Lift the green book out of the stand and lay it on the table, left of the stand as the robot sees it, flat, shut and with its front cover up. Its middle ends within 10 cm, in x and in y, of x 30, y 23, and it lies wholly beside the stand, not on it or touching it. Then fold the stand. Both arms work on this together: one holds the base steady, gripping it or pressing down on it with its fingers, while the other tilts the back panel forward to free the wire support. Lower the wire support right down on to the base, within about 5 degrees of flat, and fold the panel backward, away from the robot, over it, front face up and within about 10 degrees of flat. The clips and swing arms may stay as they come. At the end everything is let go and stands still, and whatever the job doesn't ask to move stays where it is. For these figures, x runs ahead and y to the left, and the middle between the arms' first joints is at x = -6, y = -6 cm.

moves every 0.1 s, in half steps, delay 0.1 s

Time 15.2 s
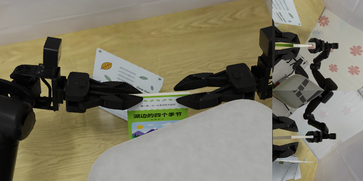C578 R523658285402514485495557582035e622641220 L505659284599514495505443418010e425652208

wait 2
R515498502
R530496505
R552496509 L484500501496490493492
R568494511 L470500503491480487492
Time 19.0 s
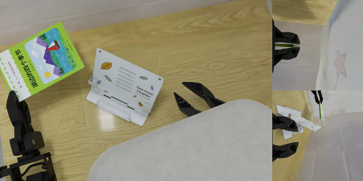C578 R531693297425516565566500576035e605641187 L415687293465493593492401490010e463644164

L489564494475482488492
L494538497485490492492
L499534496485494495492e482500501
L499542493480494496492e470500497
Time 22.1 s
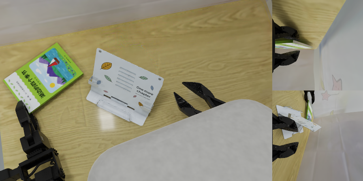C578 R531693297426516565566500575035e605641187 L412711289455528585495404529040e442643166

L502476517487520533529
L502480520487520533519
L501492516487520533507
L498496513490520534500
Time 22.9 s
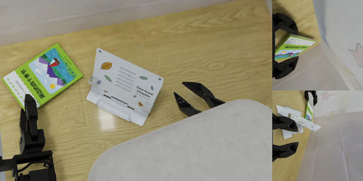C578 R531693297426516565566500575035e605641187 L415710292468528590547422541076e429640169

L495506491492520535500
L495506491492520535500
L493510490492518535500e490494501
L495510491492518535500e493496501
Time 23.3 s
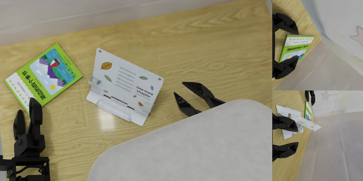C578 R531693297426516565566500575035e605641187 L415712290474528593570439537076e424638170

L492514488493518534500
L492512488494520535500
L493480495507518531500
L494450503522516526500
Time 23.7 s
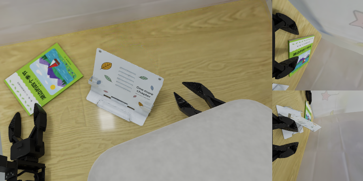C578 R531693297426516565566500575035e605641187 L415714288481526595587460529076e423637171

L496462504518510513500
L493488501507502505500
L497492503
L498492504
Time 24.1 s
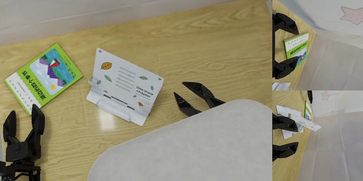C578 R531693297426516565566500575035e605641187 L414709287484517597591465521076e423638171

L498492504
L498492504
L499494501
L499496501
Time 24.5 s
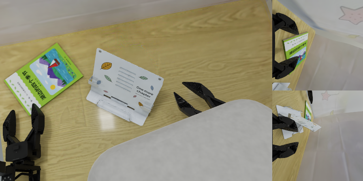C578 R531693297426516565566500575035e605641187 L414709288484516597592465521076e423638171

hold
hold
hold
R503500497500506500465 L527498502495514507460
R506500495500510500465 L554494505490526512460
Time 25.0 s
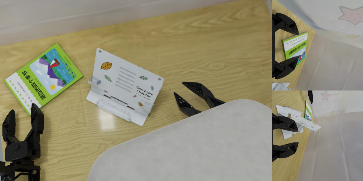C578 R531693298426516566566500575030e605641187 L415708288486516598592466519072e422637171

R502502493500508500474 L562494505487532515460
R502500496500502500493 L564494504485534516460
Re510498505 L562494502485534516463
L564492504487534515474
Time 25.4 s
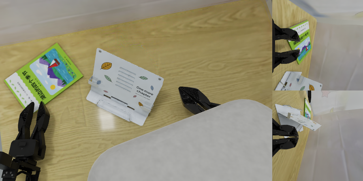C578 R532693297429515568569500572000e604640185 L427707289505525597598478501019e413630173

L562496502485534514490e456462517
L559496502487534515500e457462521
L549496503487534515500
L547498503487534515500
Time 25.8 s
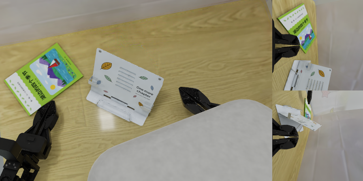C578 R532693297429516568569500572000e605640185 L439707290524536590597487479000e404623177

L545500505488534517500
L545502505488536517500
L539504504487536515500
L537504504487534515500
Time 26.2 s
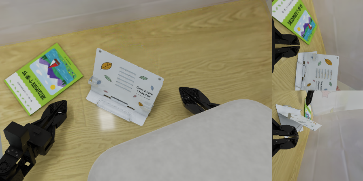C578 R532693297429516568569500572000e605640185 L448708290540548578590495457000e395616186

L537504504488532514500e482484536
L537504504488534514500e487492533
L535504508490534515500
L535504511491534517500
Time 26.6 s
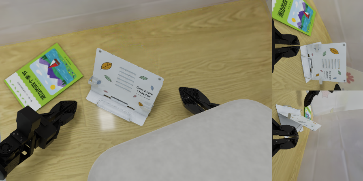C578 R532693297429516568569500572000e605640185 L455711290551560561577498437000e392614193

L538514517493522510500
L534520525497510506500
L532524520499506501500
L522518515
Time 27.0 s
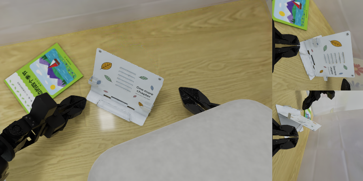C578 R532693297429516568569500572000e605640185 L462714293555566551568500426000e394619198

L512518510
L510520507
L508518506
L507514505
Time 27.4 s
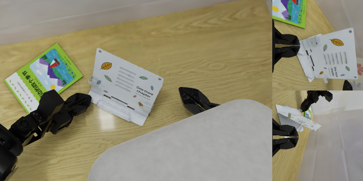C578 R532693297429516568569500572000e605640185 L464718295555566550567500426000e397625199

L504512502
L503512500
L501512499
L501512499
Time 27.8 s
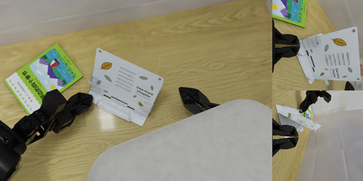C578 R532693297429516568569500572000e605640185 L465720296555566550567500426000e398627199

L501512499
L499512496
L497512494
L496512493
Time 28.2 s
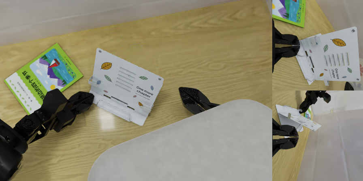C578 R532693297429516568569500572000e605640185 L466720297556565551567501426000e399628199

L496512490
L496512490
L496512490
L496510490
L496510490
L496510490
L496510490
L496510490
L496510490
L496512490
R473500512 L496510490
R444500522 L496510490
R447492522 L496510490
R447490519 L496510490
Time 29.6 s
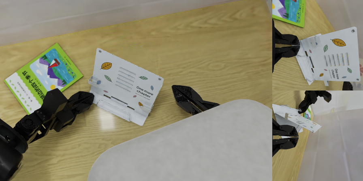C578 R525694299429516568569500572000e602642187 L466720297556565551567501426000e399628199

R438492519 L496510490
R450488514e496514520 L496510490
R468478489e514496503 L496510490
R472470464 L496512490
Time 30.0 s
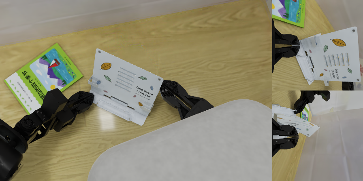C578 R517692302429516569570500572000e599645188 L466720297556565551567501426000e399628199

R465466448 L496510490
R469470447 L496510490
R475480450 L496510490
R476484454e512480481 L496510490
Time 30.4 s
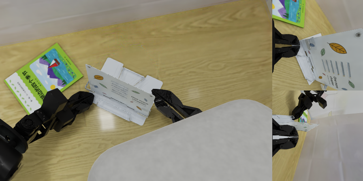C578 R511686293429516568569499572000e601641184 L466720297556565551567501426000e399628199

R480510496493494493500e514504515 L496510490
R482532536488488484500 L496510490
R488522555492490486500 L496510490
R489522556492490486500 L496510490
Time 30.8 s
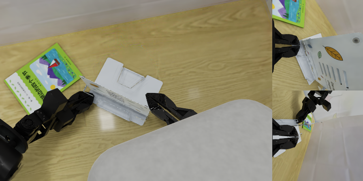C578 R507690293427525564566500575000e602642186 L466720297556565551567501426000e399628199

R489538556488486484500 L496510490
R490524551492490488500 L496510490
R490532545493490487500 L496510490
R484552539488488484500 L496510490
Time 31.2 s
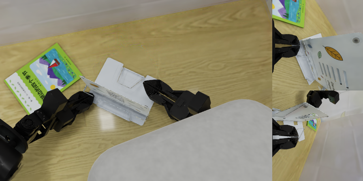C578 R506698302426538555560500580000e601648197 L466720297556565551567501426000e399628199

R489536532495492488500 L496510490
R485534522496492490500 L496510490
R483556511491490487500 L496510490
R480552499493494493500 L496510490
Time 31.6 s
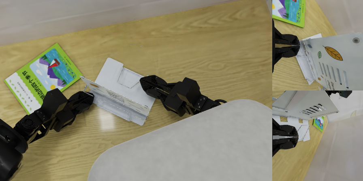C578 R503708306426548548554500584000e599652206 L466720297556565551567501426000e399628199

R479540481 L496510490
R487544474 L496510490
R491544478e501500504 L496510490
R496536490e504502510 L496512490
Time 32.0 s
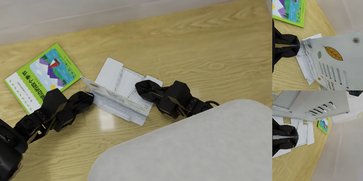C578 R500716304426550546553500585000e597654208 L466720297556565551567501426000e399628199

R497530494 L496510490
R500518500 L496510490
R503510500 L496510490
R519490491 L496510490
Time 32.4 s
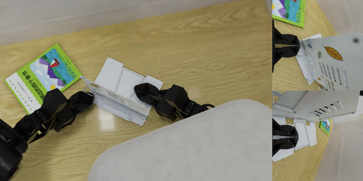C578 R499719303426549546553500585000e598654209 L466720297556565551567501426000e399628199

R536472483 L496510490
R543456482 L496510490
R540454482 L496510490
R524472488 L496510490
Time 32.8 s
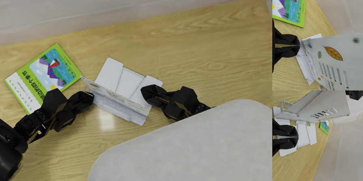C578 R506713300426550546553500585000e602651206 L466720297556565551567501426000e399628199

R510492496 L496510490
L496510490
L496510490
L496510490
L496510490
L496510490
L496510490
L496510490
L496510490
L496510490
L496510490
L496510490
R516480488504502507536 L496510490
R535458476509504516536 L496512490
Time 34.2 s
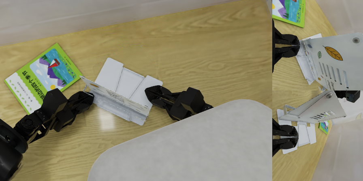C578 R508710299426549546553500585002e606648203 L466720297556565551567501426000e399628199

R549454465509504519530 L496510490
R535476476504504510512 L496510490
R526474473504504510500 L496510490
R524452467506504519500 L496510490
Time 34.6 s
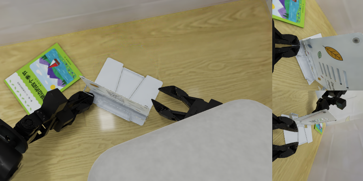C578 R515702294422538550555501584034e611642196 L466720297556565551567501426000e399628199

R533452459508504520500 L496510490
R513454452506506519500 L496510490
R492456447502506517500 L496510490
R481454453502506517500 L496510490
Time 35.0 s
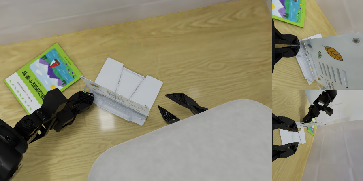C578 R518692286420524554557504582035e613636188 L466720297556565551567501426000e399628199

R462456467504504516500e470494465 L496510490
R444462478504504513500 L496510490
R457472488503502509500 L496510490
R461488511498502504500 L496510490
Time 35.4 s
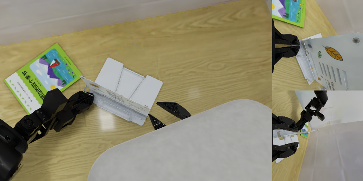C578 R511684280419515557558508581035e608635182 L466720297556565551567501426000e399628199

R455498534496502501500 L496510490
R473494550488504505500 L496510490
R504498557480504508500 L496510490
R522506559471506507500 L496510490
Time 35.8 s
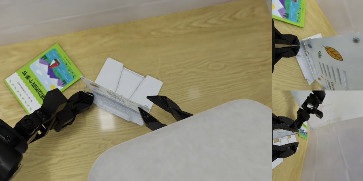C578 R505685286420518557559517579035e604640184 L466720297556565551567501426000e399628199

R526510563469508504500 L496510490
R525512562467510503500 L496512490
R523514560469510502500 L496510490
R522520556467512500500 L496510490
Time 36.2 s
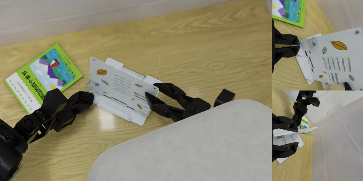C578 R510690296422530555563537568035e603644190 L466720297556565551567501426000e399628199

R522524556468512497500 L496510490
R519528553469514499500 L496510490
R518528552470516497500 L496512490
R517536544469516496500e474530554 L496510490
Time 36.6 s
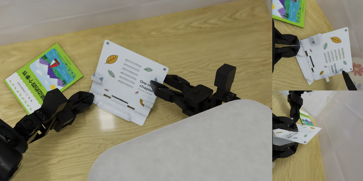C578 R514698305427546551569552551035e599650198 L466720297556565551567501426000e399628199

R515536543469516496500e475528559 L496510490
R516542537468516495500 L496510490
R513542534470518495500 L496510490
R512538530472518493500 L496510490
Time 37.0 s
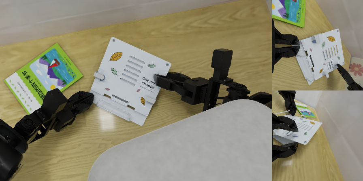C578 R518708311435561546576559529035e592655208 L466720297556565551567501426000e399628199

R509538524470518495500e467514547 L496512490
R506532521476518495500e480510540 L496510490
R508532514479516492500 L496510490
R513510499487508498500 L495496488
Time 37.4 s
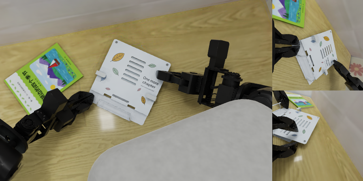C578 R520716314444573540581558507035e585658216 L466720297556565551567501426000e399628199

R517490495e530494497 L492482486
R517490495e548492496 L493482490
R519476485 L490468493
R519454477 L484456485
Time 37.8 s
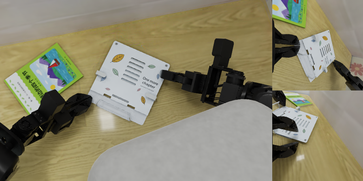C578 R523715313445574539581559503035e588658217 L464718294555567550567500426000e396625199

R519464491 L486466491
R508490500e520494495 L494488497
R500500500e518496499
R500504494 L501496501
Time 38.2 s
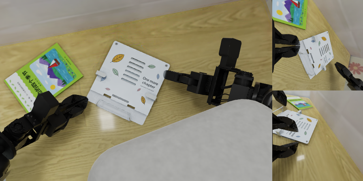C578 R526710312445574539581559504035e590657215 L462713293555567550567500426000e393619198

R499502496 L501496501
L501496501
hold
hold
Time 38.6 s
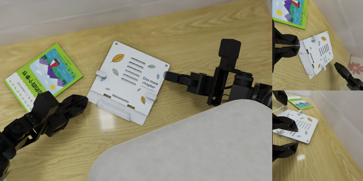C578 R526710311445574539581558504035e591657215 L462713293555567550567500426000e393619198

hold
hold
R512474492501500499540 L494478503499498501540
R525448483501500499540 L489456502499498501540
R532432481500502500540 L484444504501502501540
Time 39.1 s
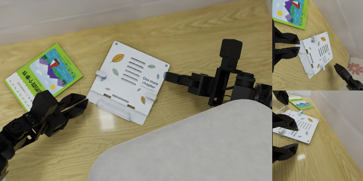C578 R527707310445574539581558504052e592656214 L462710293555567550568499427016e392616199

R535434481500502500530e557480491 L483446502501502501540
R520460492501500501519e554482496 L490468501501502501540
R509494492500498497510 L497490500500502500540
R496502496 L500502497499500499530
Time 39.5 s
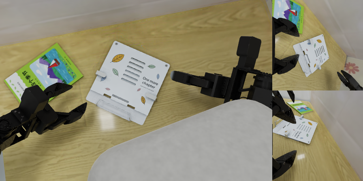C578 R532697307446574539582558503090e599654212 L459702294555567550567500426069e388606202

L499502499500500500517
L499502499500500500508
hold
hold
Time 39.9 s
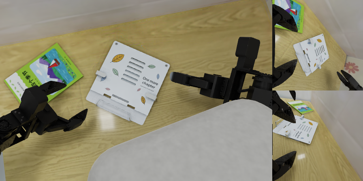C578 R532697307446574539582558503092e599654212 L460702293555567550567500426093e388606202

hold
hold
hold
hold
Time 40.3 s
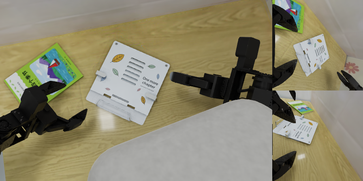C578 R532697307446574539582558503092e598654212 L459702293555567550567500426093e388606202

hold
hold
hold
hold
